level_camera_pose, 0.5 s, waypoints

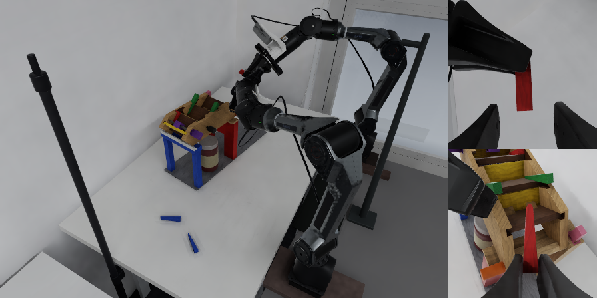R 89 451 949, -79 58 -22, -42 -23 88, 9. L 62 441 886, -2 5 100, -55 83 -5, 36. Camera 775, 0 63 78, 100 0 0
R522613487421558478458477588009 L515610472498505600445583495036

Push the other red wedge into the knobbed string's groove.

R522613487421558478458477588000 L515611483498504600445583495036
